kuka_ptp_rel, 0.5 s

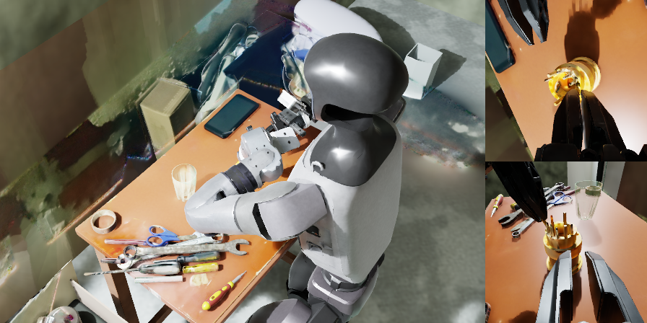R joints -29 -53 60 43 70 -44 71, 247 -138 72, 25 95 -21, 97 -25 -2, 12. L joints -63 17 -77 -28 37 77 -70, 222 -66 84, 30 -36 -88, -81 40 -44, 3. Camera -278 606 1049, 41 -52 -75, -79 -61 -1

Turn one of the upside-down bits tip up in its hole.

R: GRIP(11.7)
L: PTP_REL {A1 -6.22, A2 -3.45, A3 9.35, A4 19.53, A5 -13.44, A6 -14.21, A7 -9.33}
L: GRIP(0.0)
